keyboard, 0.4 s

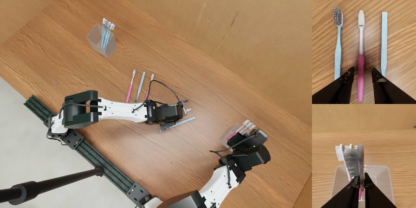R 381 816 79, 51 63 59, 75 1 -66, 4. L 76 923 178, 38 91 14, 35 0 -94, 35. Camera 946, 1 97 26, 100 -1 0

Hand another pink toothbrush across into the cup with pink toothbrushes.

R> x4
